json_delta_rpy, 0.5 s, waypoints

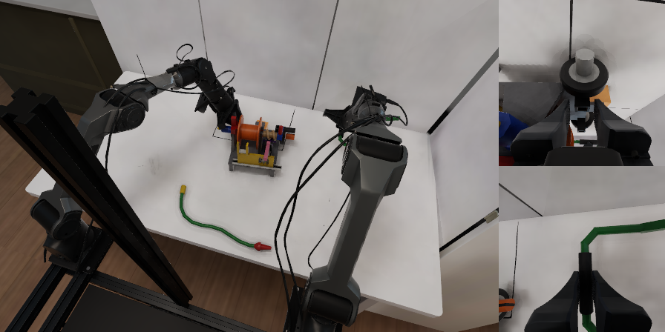R 558 -294 84, 51 13 -85, -2 -99 -16, 16. L 485 35 75, 7 -50 -86, 99 13 1, 29. Camera -159 -195 799, 55 16 -82, 29 -96 0

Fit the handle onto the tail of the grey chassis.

{"right": {"position": {"x": -40.5, "y": 48.2, "z": 29.7}, "rotation": {"roll": -0.1, "pitch": -1.9, "yaw": 16.5}, "grip": 0.00}, "left": {"position": {"x": -1.6, "y": 15.8, "z": 29.0}, "rotation": {"roll": -0.2, "pitch": -0.2, "yaw": -0.2}}}
